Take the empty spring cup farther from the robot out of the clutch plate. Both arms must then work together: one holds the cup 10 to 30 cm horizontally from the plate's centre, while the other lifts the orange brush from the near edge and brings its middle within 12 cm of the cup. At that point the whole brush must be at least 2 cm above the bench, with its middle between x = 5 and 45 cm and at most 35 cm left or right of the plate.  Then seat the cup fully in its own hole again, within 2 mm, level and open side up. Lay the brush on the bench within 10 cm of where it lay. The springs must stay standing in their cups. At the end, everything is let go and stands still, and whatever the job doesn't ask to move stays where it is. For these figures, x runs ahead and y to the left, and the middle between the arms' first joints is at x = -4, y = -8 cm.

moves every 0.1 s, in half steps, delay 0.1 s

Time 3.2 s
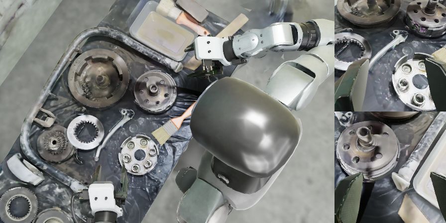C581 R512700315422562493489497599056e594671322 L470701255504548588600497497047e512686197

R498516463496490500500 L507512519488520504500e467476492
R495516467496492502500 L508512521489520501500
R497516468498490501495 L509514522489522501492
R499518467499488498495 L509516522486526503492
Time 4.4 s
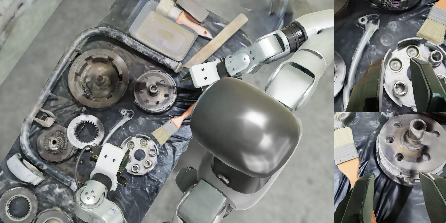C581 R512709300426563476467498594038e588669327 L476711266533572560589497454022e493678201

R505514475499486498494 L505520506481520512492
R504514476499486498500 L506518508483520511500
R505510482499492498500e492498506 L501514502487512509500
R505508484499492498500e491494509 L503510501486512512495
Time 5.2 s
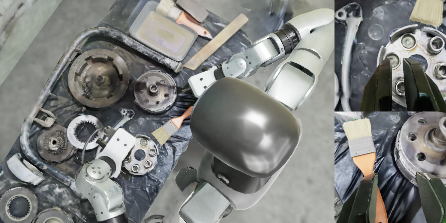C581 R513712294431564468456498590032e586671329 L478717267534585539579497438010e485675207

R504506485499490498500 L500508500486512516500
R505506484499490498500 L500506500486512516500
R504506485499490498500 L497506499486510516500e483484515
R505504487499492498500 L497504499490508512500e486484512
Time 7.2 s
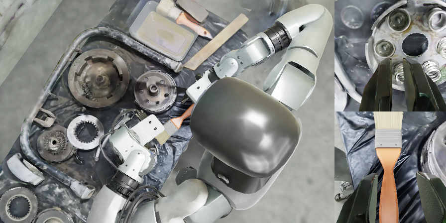C581 R514716289443567452434499576032e581671331 L480722266501600496563496423010e474670226

R500498496 L494494505
R501498497 L497496504
hold
hold
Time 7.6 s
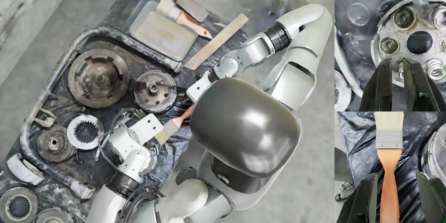C581 R514715288443567451434499575032e580672331 L479722267500600497563498423010e474670226

hold
R499502498 L500504500500498500500
R499506498504500498500 L500508500500496500500
R500510496 L500510500500494500500
R501512497504500496500 L499512498499494498500
R501514497 L498514496499494498500
R499512498504500496500 L498514496499494498500e499498503
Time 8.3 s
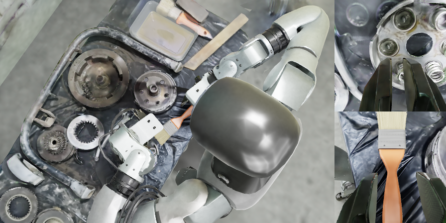C581 R514717287445568452434499575032e579673331 L479723266500600497566497425010e474671226

R499514498504500496500 L499514498500494500500e497496504
R500514500504500496500 L504516494496494497500
R501514497502500495500 L502516490496492497500
R500514500504502496500 L504516494497494499500
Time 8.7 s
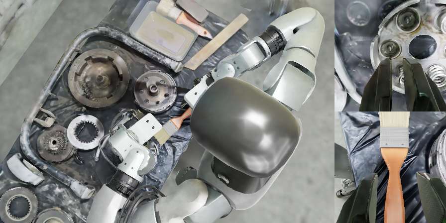C581 R514719286447570453433500575032e577675331 L479725266500600498568498427010e474671226

R500512500 L504514494497494499500
R503512501504502496500e487498506 L503512496
R499510498e486498507 L500512496
R501514497502500495500 L501512497
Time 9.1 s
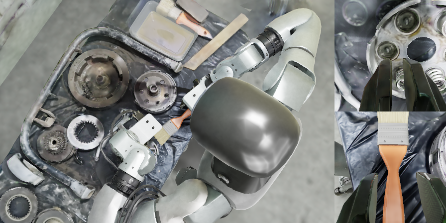C581 R514720286447572455434498575032e576676331 L479726266500600497570498428010e474672226

R503516496502500495500 L501512497
R502514499504500494500 L502512499
R502514499504500496500 L502514499
R501514497504502496500 L501514497
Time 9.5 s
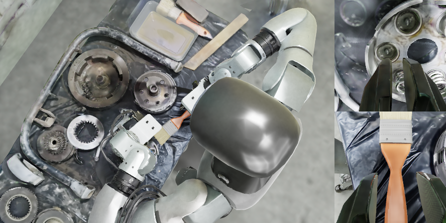C581 R514722286449574456433499575032e574677332 L479728266500600497570498429010e474673226

R501514497 L501512497
R500514500503500496500 L501510497
R499514503 L502510499
R499514503503500496500 L502512499
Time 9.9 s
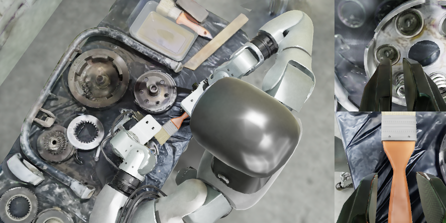C581 R514724285450575457434499575032e573678331 L479729266500600497570498429010e474673226

R499512503 L502512499
R499510503 L501508497
R499506503 L501506497
L501504497
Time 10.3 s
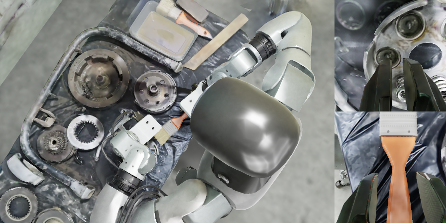C581 R514726285451576457434500575032e572679331 L479730266500600497570498429010e475674226

L501504497
L501504497
L501504497
hold
hold
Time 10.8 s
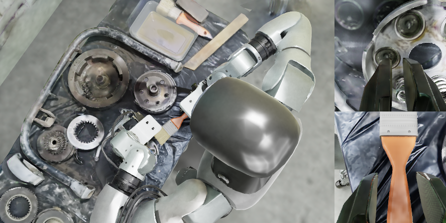C581 R514726285451576458434499575032e572679331 L479730266500600497570497429010e475674226

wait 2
L502502499
L502504499
L500506500
L500506500
L501506502
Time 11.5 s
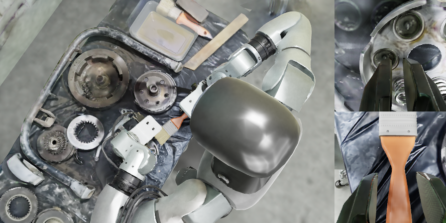C581 R514726285451576458434499575032e572679331 L479731265500600496570497429010e475674226

L500500500
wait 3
R500504500500500500491 L500502500
R500508500500500500491 L500506500
R500508500500500500495 L500506500
R500504500500500500476 L500506500500500500490
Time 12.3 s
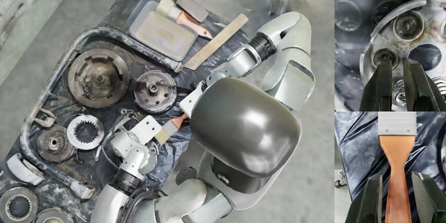C581 R513727285451576458434499575024e572679331 L479731265500600496570497429010e475674226

R502502499500500500476 L500504500500500500490
R502502499499500498485 L501504497
R502502499499500498486 L503504496
R502502499499500498486 L503504496
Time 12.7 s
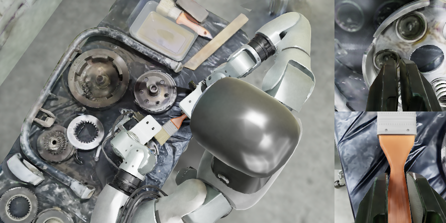C581 R513727285451576458434499575015e572679331 L479731266500600497570498429003e475674226

L503504496
L503504496
L501504497
L501504497
L503504496
L503504496
L503504496
L503504496
R501496502 L503498496
R501490502 L503492496
R501482502 L503476496
R499472503499498503490 L503462496
R499466507498494505490 L517458503506508490498
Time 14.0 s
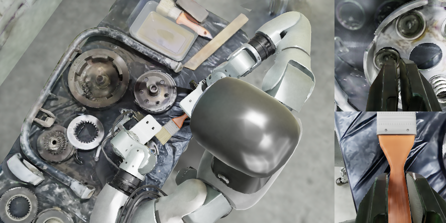C581 R514726286453577458434500575015e572678331 L479728266499600497570498429003e474673226

R502464513500492504490 L529460510513518480498
R501468511498492505490 L535466516514520478498
R499474507496492506490 L533472517511518481498
R498480505496492504490 L532476515509514487498
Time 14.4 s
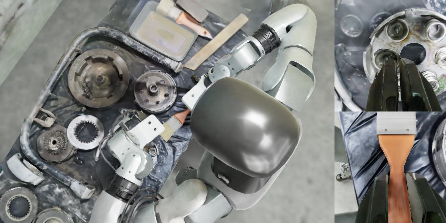C581 R516722289455578456430500572015e573674333 L483723268510599503563496423003e474671223

R499482507497492504490 L531478514509512487498
R498484510500494504490 L528482511508510489498
R496484511501494506490 L528484511507510488498
R495484512501494506490 L530484512505510488498
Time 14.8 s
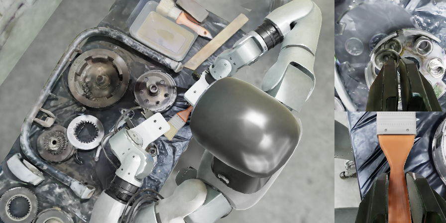C581 R517720290457577453427501569014e575670334 L488720270516598507558496419003e474671223

R497486513500494504490 L533484513507512488498
R497486513500494504490 L534484514507512488498
R497486513499494507490e503472505 L531484514508512489498e495492509
R495490509501496506490e500476504 L525488510505508491498e495488509
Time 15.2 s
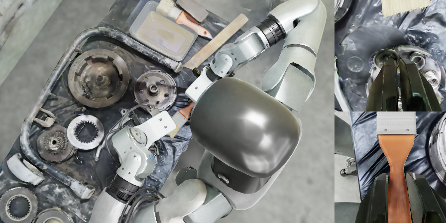C581 R518718292458577452425500566014e576667335 L493717273524597509552495415003e474671225

R497492508500496504490 L521490507504508494498
R499492503 L524492504502508490498
R499492507499496503490 L526490507505508491498
R499492507 L524488508506508490498
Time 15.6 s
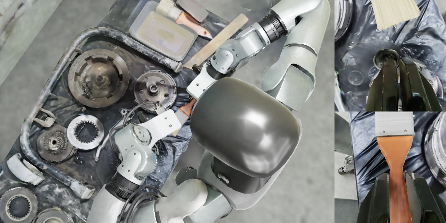C581 R519718293459577451423500564005e576664335 L497716274528595510549495413003e474671226

R497494508499496503495 L522490509505508493498
R496494511 L520492508505508493498
R495494509500496504500 L519492506504506494498
R500500500500500500500 L500500500500500500498
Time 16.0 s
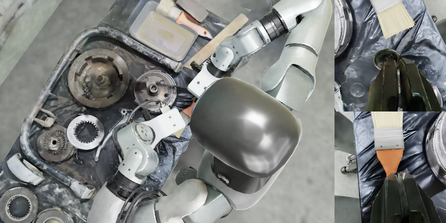C581 R519717294460577449422501563000e577663335 L500715275532594512545495411003e474672227

R500500500 L500500500500500500498
hold
hold
hold
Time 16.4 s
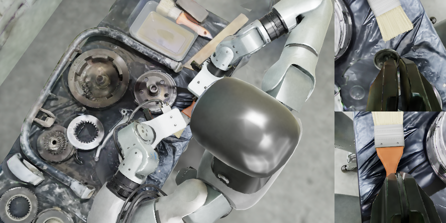C581 R520718294461577450422501563000e577663335 L500715275533594511545495411003e474672227

hold
R499504498500496504529
R502512495500492504529
R503522496502490504520
R503526496502492504500
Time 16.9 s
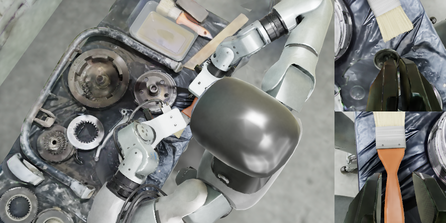C581 R520719293461576448420500560028e577664335 L500715275533594511545495411003e474672227

R504524498502494504500
R503520501
R501518502
R500518500
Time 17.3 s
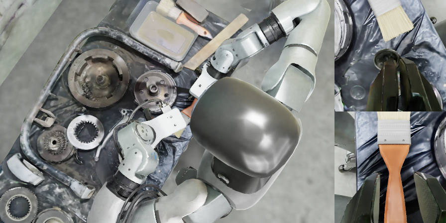C581 R520722293461576448419498558028e577666335 L500715275533594512545495411003e474672227

R502518499
R502516499
R502510499
R500506500
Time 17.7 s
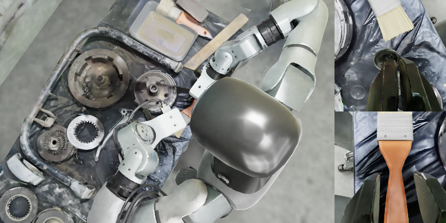C581 R520725293461576448419499558028e577668334 L500715275533594512545495411003e474672227

hold
hold
hold
hold
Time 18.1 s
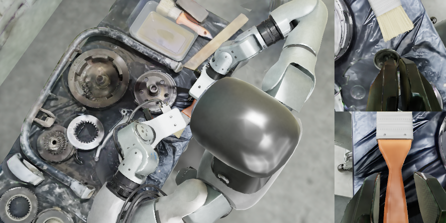C581 R520725293461576448419498558028e577668334 L500715275533594512545495411003e474672227

R502506499500498500495
R502512499500498500495
R502510499
R503506501500498500476
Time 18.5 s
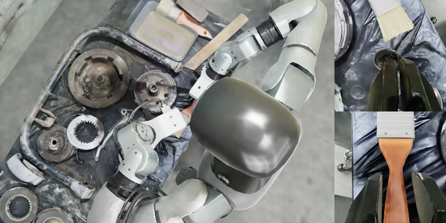C581 R520727293461576448418498558024e576669334 L500715275533594512545495411003e474672227

R503502501500498500476
R502502499500500500489
R501502502500500500490
R501502502501500497490
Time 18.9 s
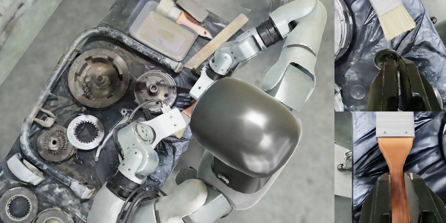C581 R520727293461575447418498557011e576669334 L500715275533594512545495411003e474672227

hold
hold
hold
hold
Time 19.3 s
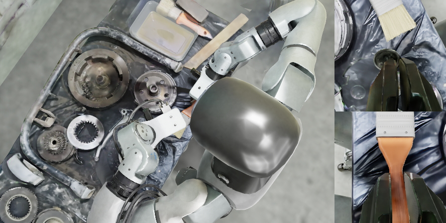C581 R520727293462576447418498557011e576669334 L500715275533594512545495411003e474672227

R501488502 L500494500
R501478502 L500488500
R500468500 L502486499
R493462495496500506490 L503486496
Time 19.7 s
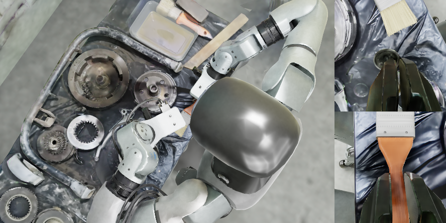C581 R521725294463578449418499557010e577667334 L499713276532594513546497411003e473671227

R493466495496500506490 L503488496
R490470498 L506492499501502497498
R488474499 L512498501502504495498
R488476504497502504490 L513500503502506495498
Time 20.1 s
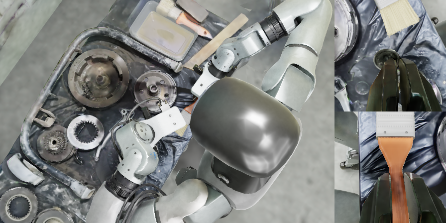C581 R521721294462577448418499558010e577664335 L500712276532594513545497411003e473670227

R488478504 L513500503502506495498e498494501
R491478504 L513500503502504495498e496492502
R490478503500502504490 L512502501500504496498
R490480503 L512504501500504496498
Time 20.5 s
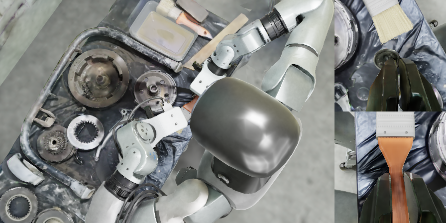C581 R521719295462577449419499559010e577662335 L502712277535593513542497409003e473670227

R489480501 L509502500500504496498
R490482503 L510502502502504495498
R492484502 L509502500
R491488500 L510500502502504495498
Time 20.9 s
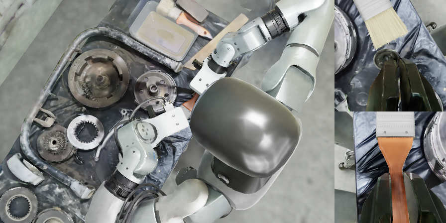C581 R520717296461577450420499560010e578661335 L503712277537592513541497409003e473670227

R492490497 L511500504502504495498
R492492497 L513500505502504495498
R492492497 L514500506504506494498
R492492497 L514502506504506494498
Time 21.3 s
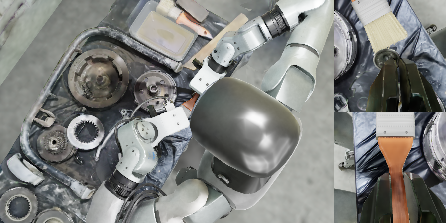C581 R520717296461577450420499560010e578660335 L504712278539591514539498408003e473671228

R492492497 L513502505503506492498
R495494498 L513500505504504494498
R497498499 L510500502
L507500501
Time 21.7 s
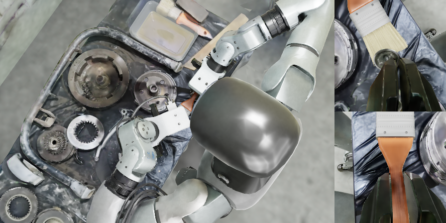C581 R519716296460576449420498559010e577660335 L505712279542590515537498407003e473671228

L507500501
L506500499
L506500499
L506500499
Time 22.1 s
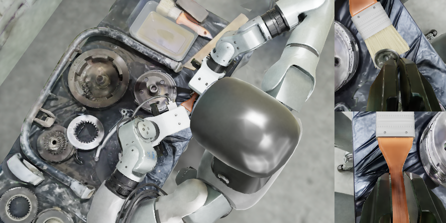C581 R519716296460576449420498559010e577660335 L506712279542589515537498407003e473672228

L504500498
hold
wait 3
R497508495497506499490e500510500
R491526482497516499490e495534498
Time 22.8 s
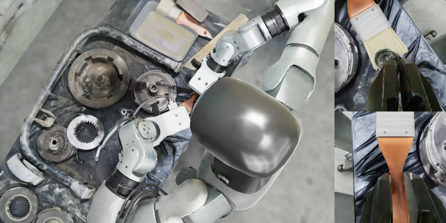C581 R519716296460576448420498560010e577663335 L506712279543589515536498407003e473672228

R487546469498526496490e489564492
R491558455500528496490e488580484
R496554460504526496490e489576478
R502540472507518496491e493552481
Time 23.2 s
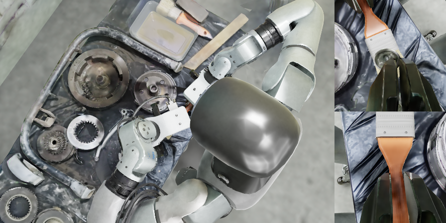C581 R516723289453574453429500571010e575671334 L506712279543589515536498407003e473672228

R503520487505508497491e496524491
R505508497
R505502497
R504500496
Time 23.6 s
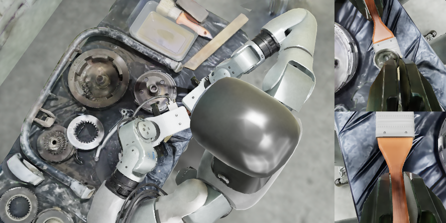C581 R515726288451576458434499575010e574677332 L506712279543589515536498407003e473672228

R504500496
R504500496
R503500496
hold
hold
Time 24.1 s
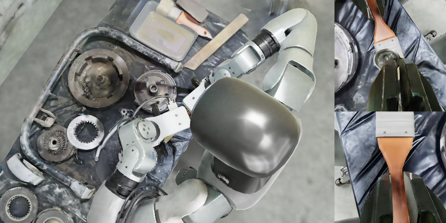C581 R516727287452576457433499575010e574677332 L506712279543589515537498407003e473672227

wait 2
L489510496496496504498e499500503
L457530485485482519498e500498500
L416554470471466537498e499496498
L383564453465452551498e500494496
L373558442463448556498e501494493
L387542442470452553498e501496493
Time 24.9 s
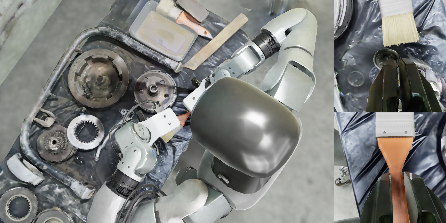C581 R516727287452576457433499575010e574677332 L489721271517598504558493419003e474671227

L419524458481466538498e500496496
L455510476491482522498e501498497
L480502492495492509498
L490500498
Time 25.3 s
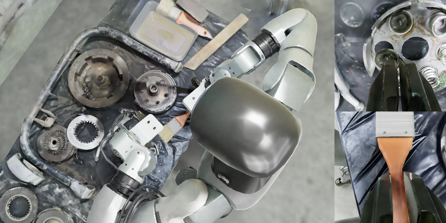C581 R516727287452576457433499575010e574677332 L480724265501600497569497428003e474671226

L494500501
L495500503
L495500503
hold
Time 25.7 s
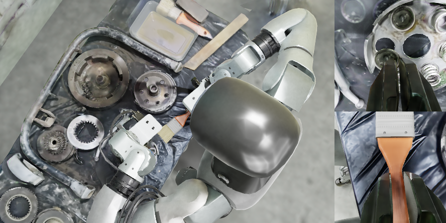C581 R516727287452576457433499575010e574677332 L479724265501600497570497429003e474671226

hold
hold
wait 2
L500510500e502506499
L499532503e506520499
